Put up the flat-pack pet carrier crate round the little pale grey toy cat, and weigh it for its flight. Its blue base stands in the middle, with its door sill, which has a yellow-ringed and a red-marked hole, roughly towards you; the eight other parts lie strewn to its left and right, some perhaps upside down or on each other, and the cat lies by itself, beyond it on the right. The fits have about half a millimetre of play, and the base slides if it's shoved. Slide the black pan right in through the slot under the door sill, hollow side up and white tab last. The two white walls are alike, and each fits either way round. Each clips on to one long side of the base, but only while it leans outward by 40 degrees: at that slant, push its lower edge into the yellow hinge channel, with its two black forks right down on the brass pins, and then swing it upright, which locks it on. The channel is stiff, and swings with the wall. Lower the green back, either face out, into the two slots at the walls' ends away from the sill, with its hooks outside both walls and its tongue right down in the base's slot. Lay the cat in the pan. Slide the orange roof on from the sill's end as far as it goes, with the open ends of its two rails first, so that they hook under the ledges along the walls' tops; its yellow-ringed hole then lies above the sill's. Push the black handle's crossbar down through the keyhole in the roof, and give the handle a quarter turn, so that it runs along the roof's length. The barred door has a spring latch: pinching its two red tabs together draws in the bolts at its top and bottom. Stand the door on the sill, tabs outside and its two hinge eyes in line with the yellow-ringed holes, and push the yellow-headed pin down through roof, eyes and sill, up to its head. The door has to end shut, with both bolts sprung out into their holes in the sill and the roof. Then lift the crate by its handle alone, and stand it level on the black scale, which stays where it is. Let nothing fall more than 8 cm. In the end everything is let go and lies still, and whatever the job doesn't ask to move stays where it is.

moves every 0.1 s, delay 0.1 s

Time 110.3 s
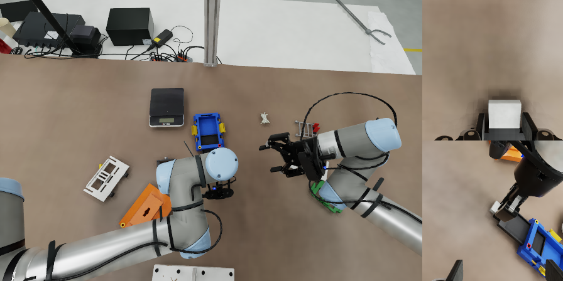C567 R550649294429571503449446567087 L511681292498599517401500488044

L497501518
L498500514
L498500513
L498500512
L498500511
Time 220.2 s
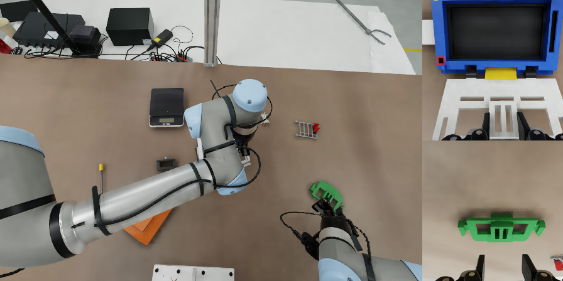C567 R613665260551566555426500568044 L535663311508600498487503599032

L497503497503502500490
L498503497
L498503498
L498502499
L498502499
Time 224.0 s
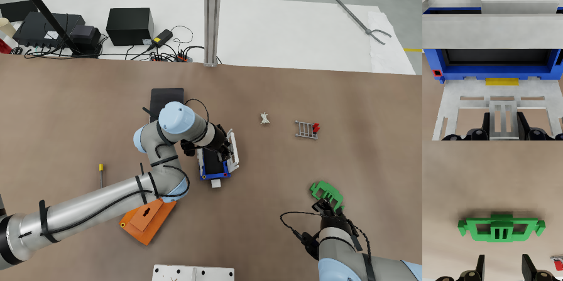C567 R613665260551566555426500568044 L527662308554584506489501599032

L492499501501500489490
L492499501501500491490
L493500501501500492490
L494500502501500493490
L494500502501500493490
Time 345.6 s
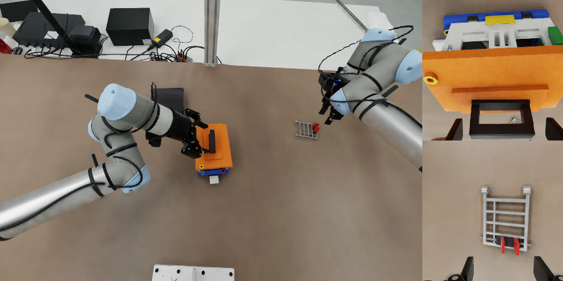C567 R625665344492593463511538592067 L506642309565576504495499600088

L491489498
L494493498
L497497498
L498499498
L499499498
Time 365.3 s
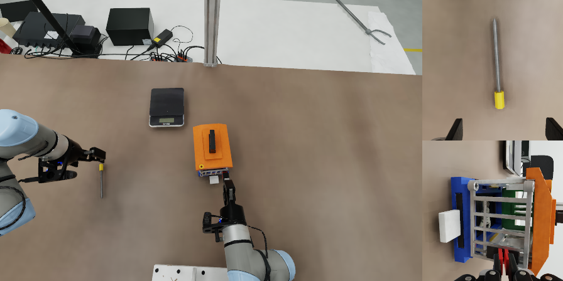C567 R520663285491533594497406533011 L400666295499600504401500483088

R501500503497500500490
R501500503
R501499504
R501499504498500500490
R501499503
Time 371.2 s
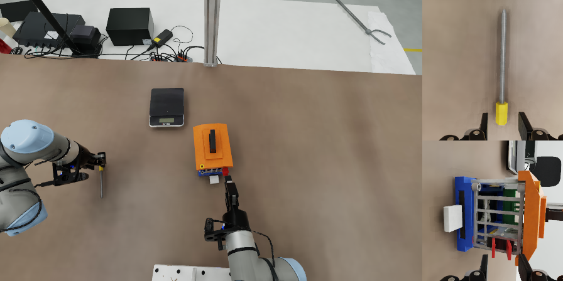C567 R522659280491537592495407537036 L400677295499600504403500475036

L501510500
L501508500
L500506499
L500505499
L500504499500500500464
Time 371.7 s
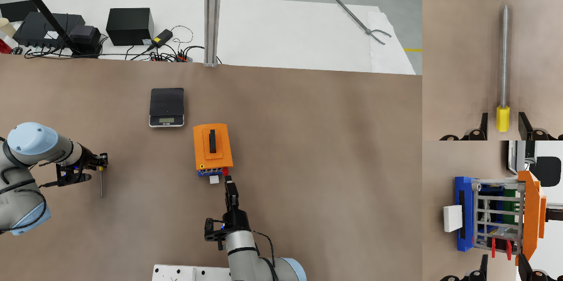C567 R522659280491537592495407537036 L400680295499600504403500475036

L500503499499500500464
L501502499499500500464
hold
L501501500500500500478
L500501500500500500487
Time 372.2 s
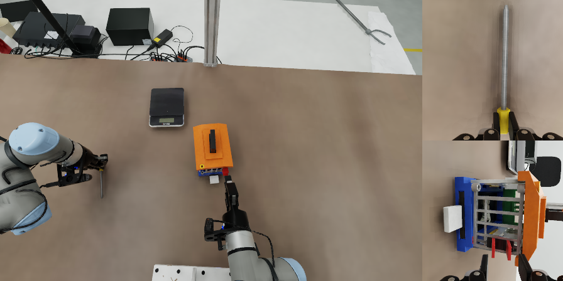C567 R522659280491537592495407537036 L400681295499600503403500475013

L500501500500500500487
L500501500500500500487
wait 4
L499495500
L499489500
L499486500
L500481500
L499479500
L499480500
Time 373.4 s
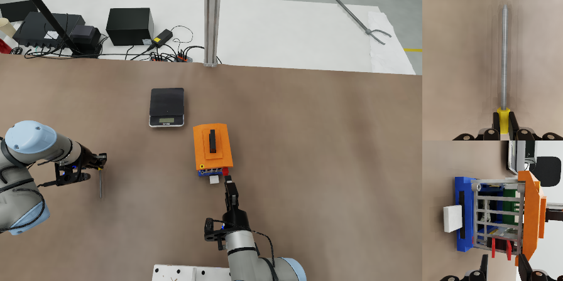C567 R522659280491537592495407537036 L400678295499600503403500475013

L499485500
L499490500
L499494499
L499497499
hold
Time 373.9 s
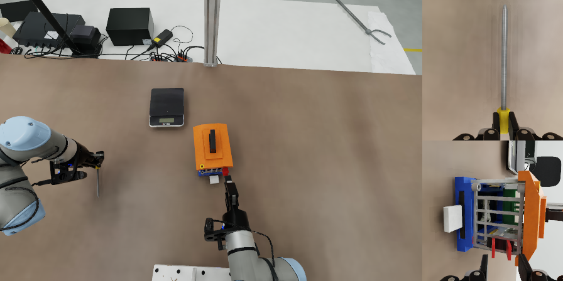C567 R522659280491537592495407537036 L400674295499600503403500475013

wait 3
L501501500500497500490
L503500500499491500490
L507499499498482501490
L511498498497471502490
L514496497496462502490
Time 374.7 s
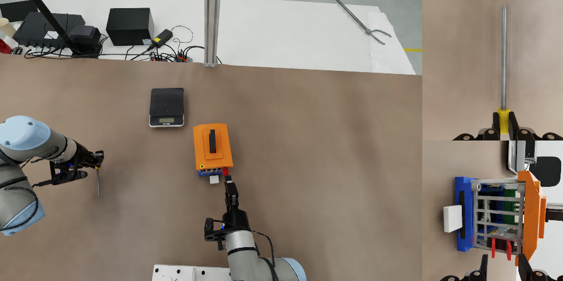C567 R522659280491537592495407537036 L400673295499600503405499468014

L517495496495455503490
L518493496495453504490
L518493496496454504490
L516493496497459504490
L513494497498468504490
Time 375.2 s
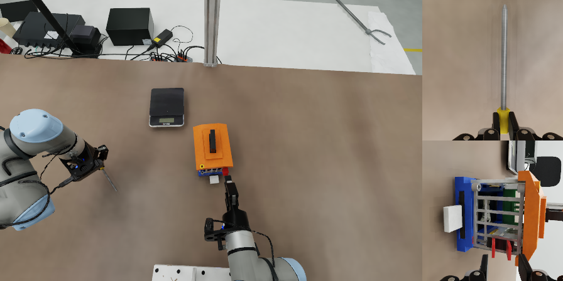C567 R522659280491537592495407537036 L405672293495600496428494431014

L509496498499478503490
L506497499499487502490
L504498500499493501490
L503499500
L502499500
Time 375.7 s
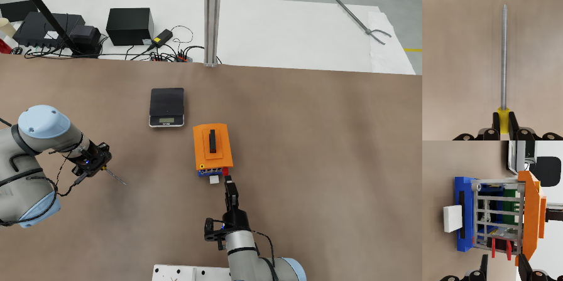C567 R522659280491537592495407537036 L407671293494600494446491417014

hold
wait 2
L502500499
L503501495498497499490
L506502488494493499490
L510502478490487500490
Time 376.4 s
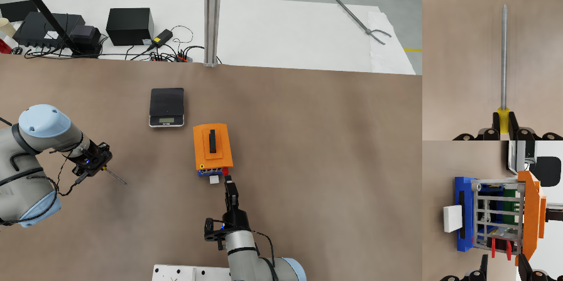C567 R522659280491537592495407537036 L407671292494600493447490416014

L514502469485481500490
L519501460481476501490
L525498452477470502490
L531493445473465504490
L537487441469460506490
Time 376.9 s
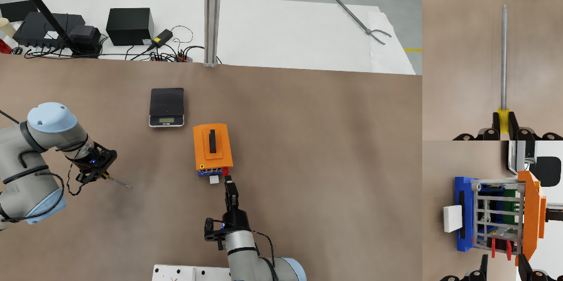C567 R522659280491537592495407537036 L412671283497597476465476409014

L545480438465456508490
L552473439462452510490
L560465441460449513490
L568457447457447516490
L575450455455446519490
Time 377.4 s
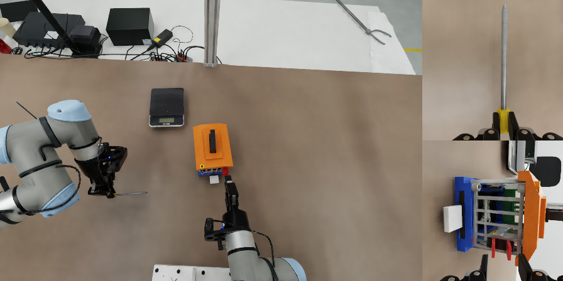C567 R522659280491537592495407537036 L425664264509582444511443419014

L582444464453445521490
L588439476451445523490
L592436489449446524490
L594435502448447524490
L594436515448449524490
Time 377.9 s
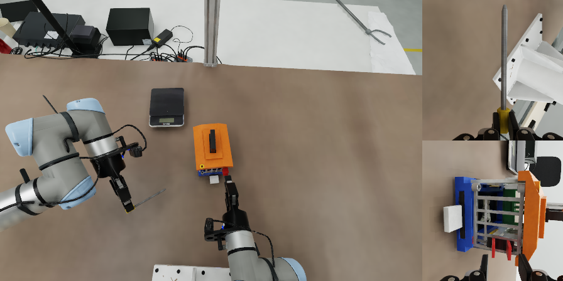C567 R522659280491537592495407537036 L450648254535552422559423475014

L592439527448451524490
L589443538448454522490
L584448547449456521490
L578453553451459518490
L570459557453462516490
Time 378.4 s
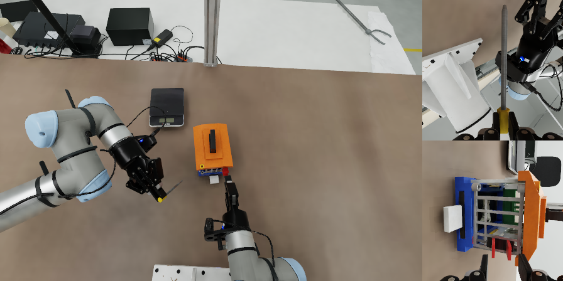C567 R522659280491537592495407537036 L477629262566522428570446547014

L562465558457466514490
L553471557461470511490
L544477553466474509490
L535482546471478507490
L527487538477483505490
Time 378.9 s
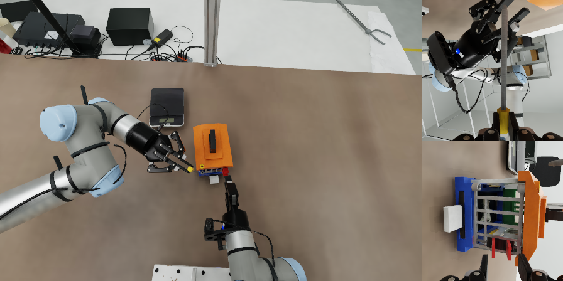C567 R522659280491537592495407537036 L495618279586505449551484585014

L519491527484488503490
L512495517490492502490
L507497509494496501490
L504499504497498501490
L502500501
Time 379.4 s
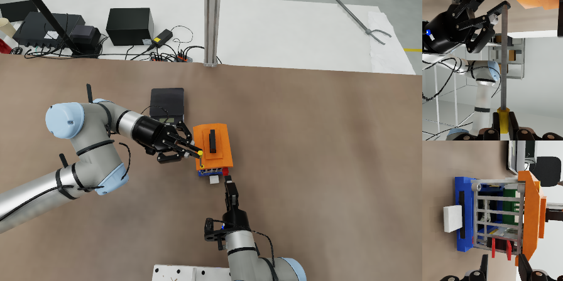C567 R522659280491537592495407537036 L500616288592501460540500592014

hold
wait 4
L501502500
L501505501500500499490
L501505501
L500506502
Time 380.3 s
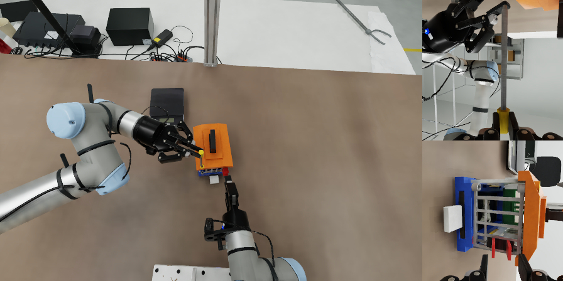C567 R522659280491537592495407537036 L501616288592501460540501592014

L500507502
L500507502500499499490
L500507502
L500506502
L500506502
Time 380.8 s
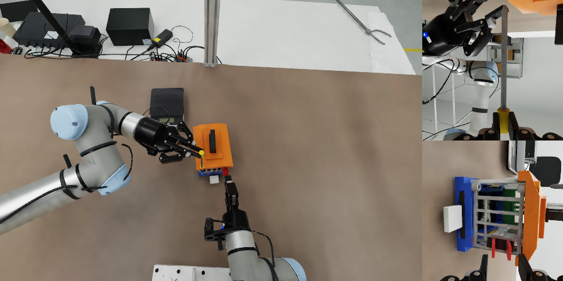C567 R522659280491537592495407537036 L501618288592500461539501592014

L500506502500500499490
L500505501
L500504501
L500504501
L500504501
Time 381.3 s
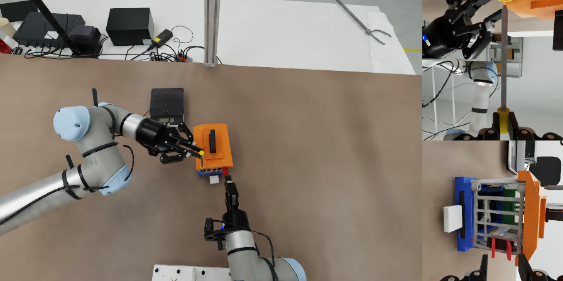C567 R522659280491537592495407537036 L501619289592499461539501592014

L500503500
L499504500
L499504500
L499504500
L499504500
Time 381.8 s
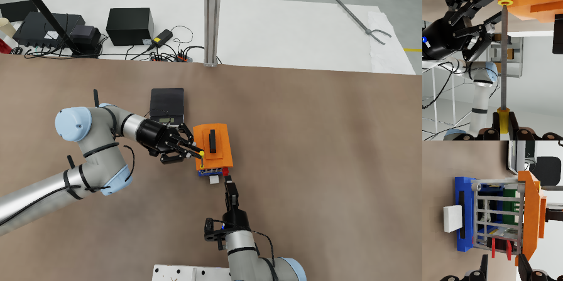C567 R522659280491537592495407537036 L501620289592499461539501592014

L499504501
L499504501
L500504501
L500503500
L500502500
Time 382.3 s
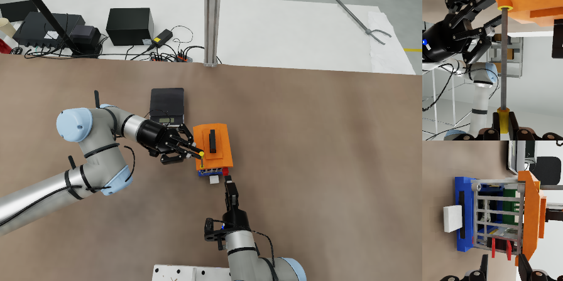C567 R522659280491537592495407537036 L501621289592499461539501592014

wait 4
L500501500
L500502500
L500503500
L500504500
L501505500
L501505500
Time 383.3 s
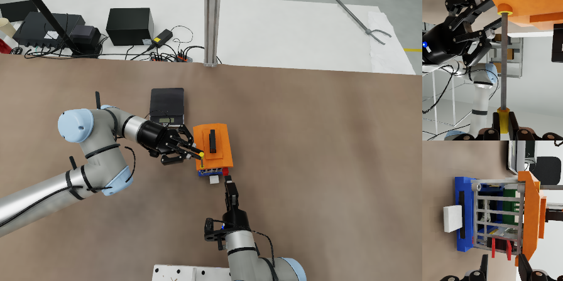C567 R522659280491537592495407537036 L501623289592499461539501592013

L501505500
L500505500
L500504500
L500504500
L500504500
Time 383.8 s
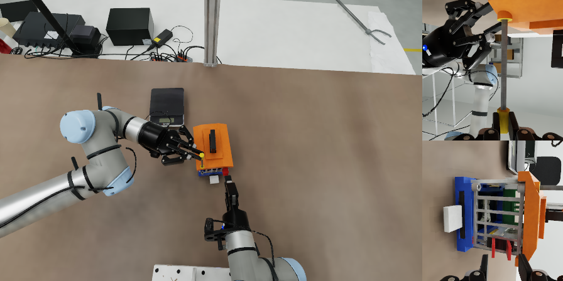C567 R522659280491537592495407537036 L501624289592499461539501592013

L500504500
L500503500
L500503500
L500503500
L500503500
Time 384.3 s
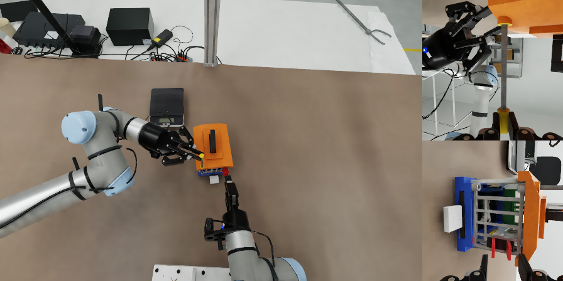C567 R522659280491537592495407537036 L501625289592499461539501592013

L500502500
L500502500
L500503500
L500503500
L500503500
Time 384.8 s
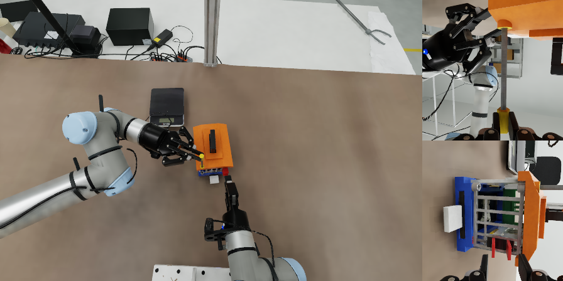C567 R522659280491537592495407537036 L501626289592499461539501592013

hold
hold
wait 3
L501505500
L501511500
L500513500
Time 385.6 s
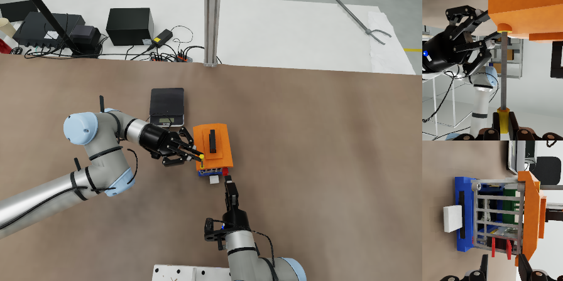C567 R522659280491537592495407537036 L501627289592499461539501592013

L500516500
L500518500
L500518500
L500518501
L500516501
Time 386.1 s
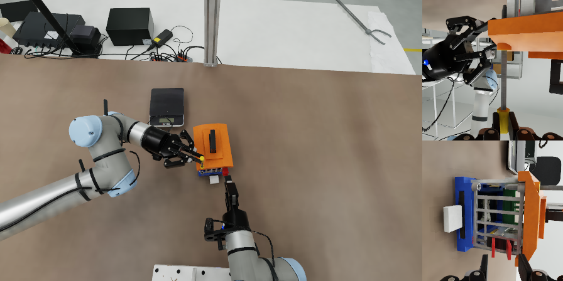C567 R522659280491537592495407537036 L501632289592499461539501592013

L500515500
L500514500
L500511500
L500510500
L500509500
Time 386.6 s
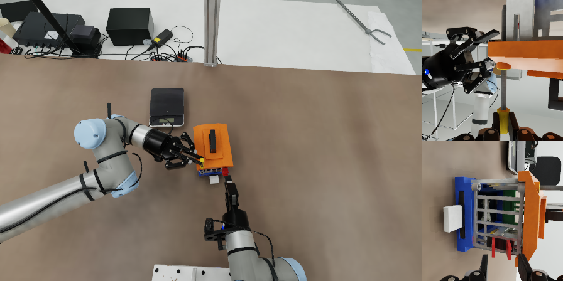C567 R522659280491537592495407537036 L501636289592499461539501592013

L500509500
L500508500
L500508500
L500507500501501500490
L500506500
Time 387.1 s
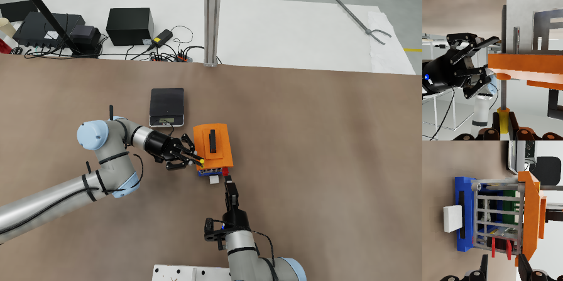C567 R522659280491537592495407537036 L501639289592499461539501592013

L500506500
L500505500
L500505500
L500505500
L500504500
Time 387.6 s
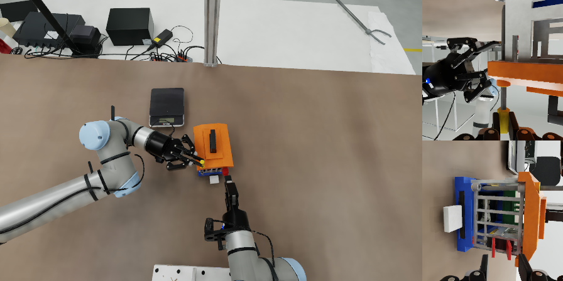C567 R522659280491537592495407537036 L501641289592500460540500592013

L500504500
L500504500
L500504500
L500503500
L500503500
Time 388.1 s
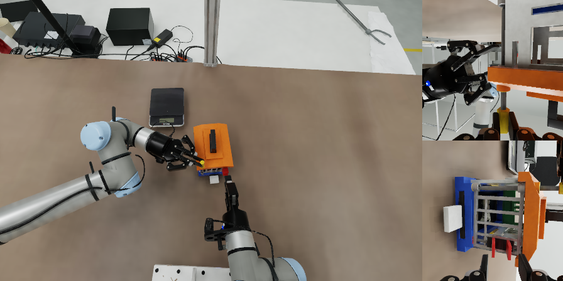C567 R522659280491537592495407537036 L501642289592500460540500592014

L500503500
L500504500
L500504500
L500503500
hold
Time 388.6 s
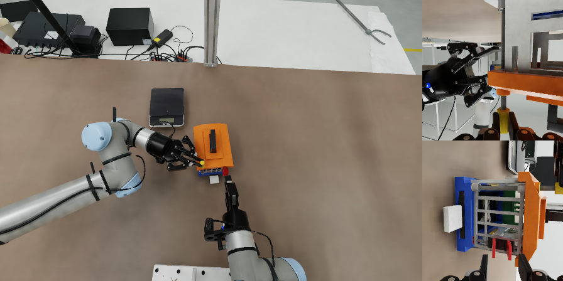C567 R522659280491537592495407537036 L501643289592500460540500592014

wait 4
L500501500
L500503500
L500503500
L499504501
L499504501
L499504501
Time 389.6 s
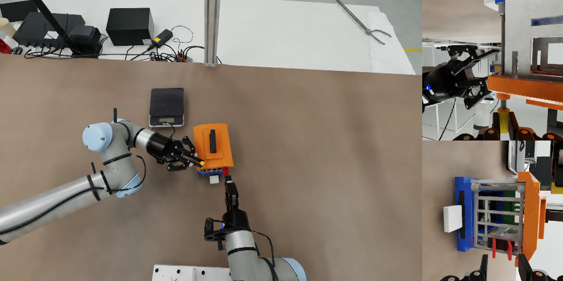C567 R522659280491537592495407537036 L501644289592500460540500592014

L500504501
L500504501
L500504500
L500503500
L500503500
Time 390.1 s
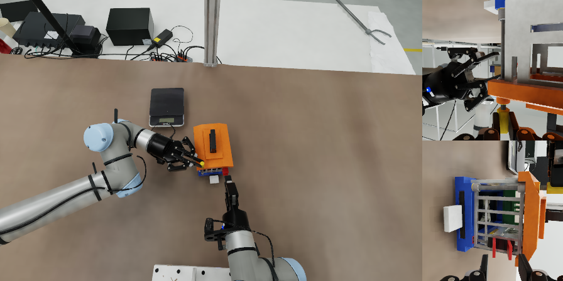C567 R522659280491537592495407537036 L501645289592500460540500592013

L500503501
L500504501
L500503501499499500490
L499503501
L499503501
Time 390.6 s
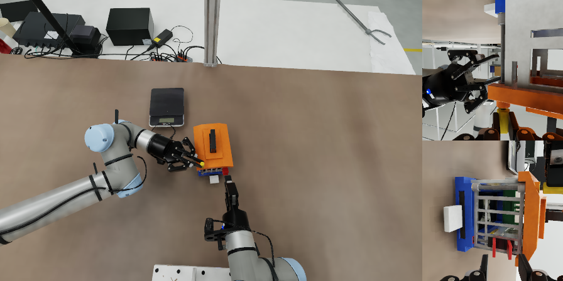C567 R522659280491537592495407537036 L501646289592500460540500592013

L499504501
L499504500
L499503500
L499502500
hold
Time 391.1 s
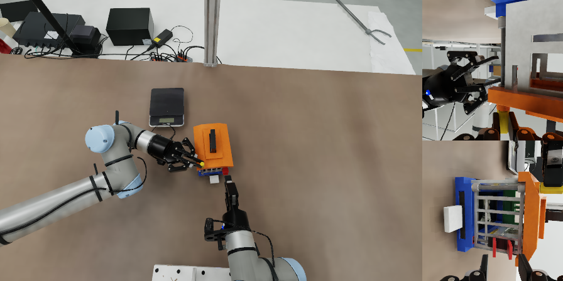C567 R522659280491537592495407537036 L501647289592499461539500592013

hold
hold
L499500500500500500517
L499500500500500500517
L497495502500500500517
L494490503500500500517
